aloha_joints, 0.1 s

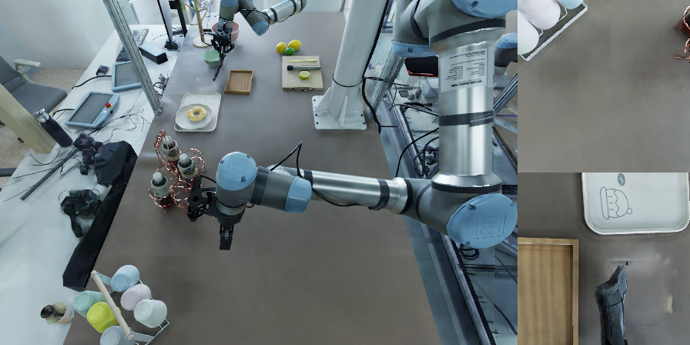R joints 52 -56 92 -85 111 -34, 641 -279 175, 25 -2 -97, 97 -5 25, 9. L joints -95 -83 -104 -97 -136 -8, 480 808 287, 21 0 -98, 3 -100 1, 87. Camera 351 1114 1009, 5 -58 -82, -100 -4 -3
[-1.654, -1.442, -1.810, -1.690, -2.375, -0.145, 1.00, 0.906, -0.983, 1.614, -1.479, 1.935, -0.596, 0.11]

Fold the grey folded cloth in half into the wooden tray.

[-1.654, -1.442, -1.810, -1.690, -2.375, -0.145, 1.00, 0.752, -1.122, 1.886, -1.584, 1.826, -0.472, 0.00]
